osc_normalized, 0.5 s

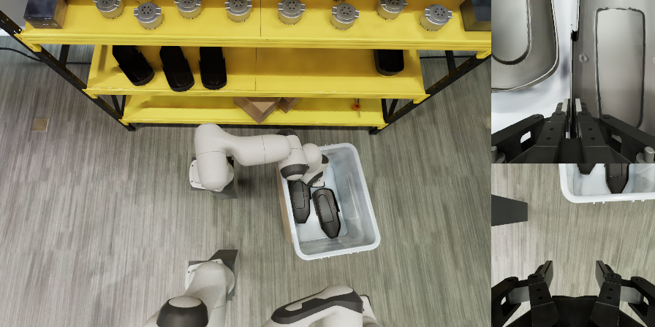R 444 -294 690, -1 0 -100, 100 10 0, 50. L 544 235 35, 0 -29 -96, -100 -2 1, 6. Camera 125 4 1648, 0 23 -97, 100 -2 0

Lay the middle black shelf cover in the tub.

[0.000, 0.000, 0.000, 0.000, 0.000, 0.000, -0.18, -0.008, 0.000, 0.024, 0.000, 0.000, 0.000, 0.44]
